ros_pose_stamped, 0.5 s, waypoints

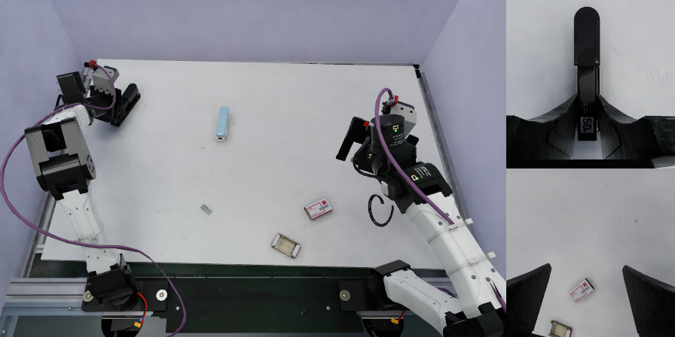R 286 -255 219, 81 -8 -58, -23 -95 -20, 94. L 553 416 34, 75 -30 -59, -36 -93 2, 23. Camera -175 12 948, 49 -1 -87, 0 -100 1
right_pose: {position: {x: 0.2859, y: -0.2550, z: 0.2194}, orientation: {x: -0.877, y: 0.151, z: -0.456, w: 0.034}}
right_gripper: {position: 0.0944}
left_pose: {position: {x: 0.5533, y: 0.4158, z: 0.0339}, orientation: {x: 0.878, y: -0.158, z: 0.443, w: 0.090}}
left_gripper: {position: 0.0234}

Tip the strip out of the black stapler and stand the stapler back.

right_pose: {position: {x: 0.2864, y: -0.2578, z: 0.2185}, orientation: {x: -0.878, y: 0.150, z: -0.454, w: 0.033}}
left_pose: {position: {x: 0.5538, y: 0.4198, z: 0.0336}, orientation: {x: 0.876, y: -0.162, z: 0.446, w: 0.088}}
left_gripper: {position: 0.0000}
